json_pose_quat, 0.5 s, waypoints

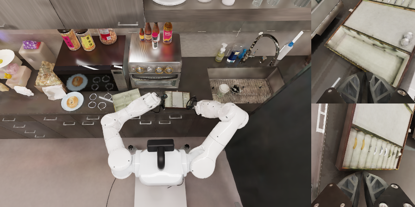R 509 -275 24, 56 11 -82, 80 17 57, 0. L 532 -46 25, 39 -39 -83, -87 -46 -19, 0. Camera -128 20 1253, 47 0 -88, -1 -100 -1
{"right": {"position": [0.509, -0.275, 0.024], "rotation": [0.192, 0.603, 0.739, 0.231], "gripper": 0.000}, "left": {"position": [0.532, -0.046, 0.025], "rotation": [0.063, 0.807, -0.514, 0.284], "gripper": 0.000}}

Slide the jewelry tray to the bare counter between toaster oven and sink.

{"right": {"position": [0.523, -0.368, 0.024], "rotation": [0.192, 0.599, 0.740, 0.237]}, "left": {"position": [0.535, -0.147, 0.023], "rotation": [0.092, 0.807, -0.460, 0.359]}}
